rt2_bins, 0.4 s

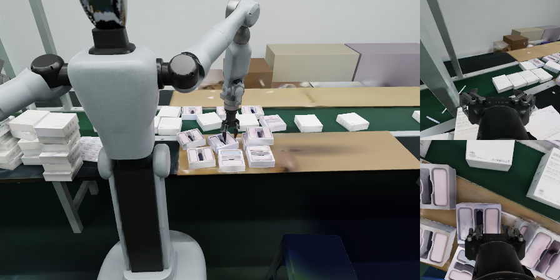R 308 -427 29, 0 0 -100, 41 -91 0, 58. L 301 457 311, 75 -32 -58, -39 -92 -1, 102. Camera -903 -273 842, 83 -3 -56, -4 -100 0

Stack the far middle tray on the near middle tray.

0 129 128 128 128 128 128 109 128 128 128 128 128 128 0
